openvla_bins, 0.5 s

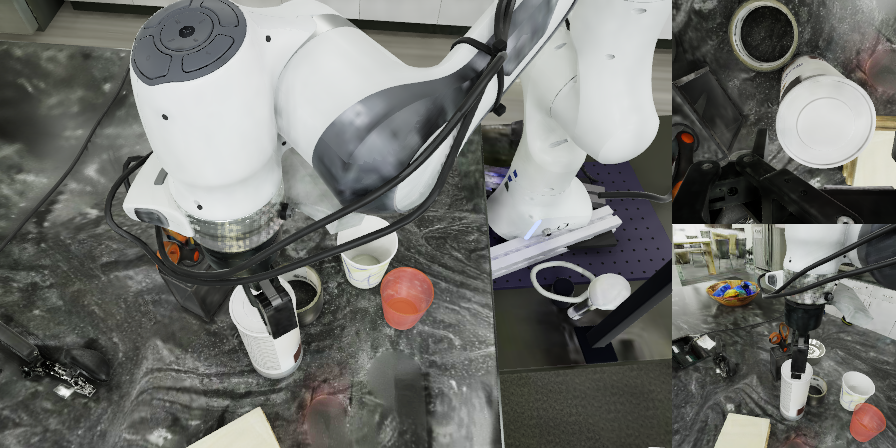R -89 82 576, -1 55 83, 52 71 -47, 88. Camera 722, 0 -55 -83

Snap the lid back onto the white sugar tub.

131 117 116 128 128 128 255
